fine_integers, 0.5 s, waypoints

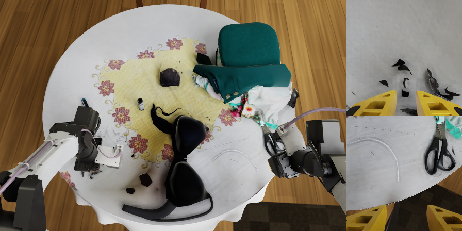R 286 -263 153, 36 18 -92, 43 -90 0, 39. L 288 287 31, 4 -1 -100, -100 2 -4, 18. Camera 32 34 904, 45 1 -90, 5 -100 1
28565,-26307,15325,-29107,-6652,-6113,3851,28842,28745,3120,-21880,22256,-517,1791

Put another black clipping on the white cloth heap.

28499,-26384,15357,-29074,-6699,-6139,3860,27818,28908,1461,-22125,22430,57,1811
